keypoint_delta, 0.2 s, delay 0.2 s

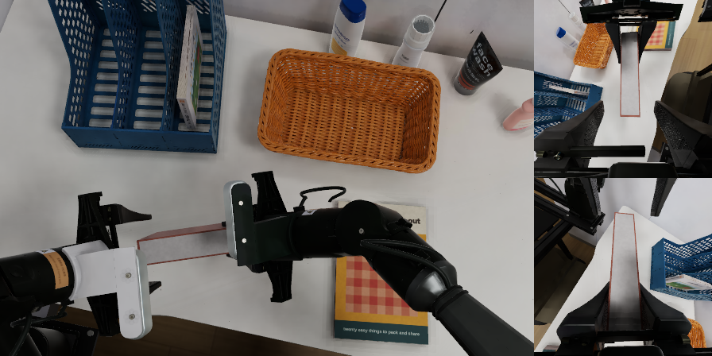R -44 733 151, -71 70 11, -14 -29 94, 34. L -154 690 124, 52 79 33, 15 29 -94, 78. Camera 937, 0 95 31, 100 0 0

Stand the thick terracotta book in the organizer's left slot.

R500500500495490532505510468 L527540517493491531505511468
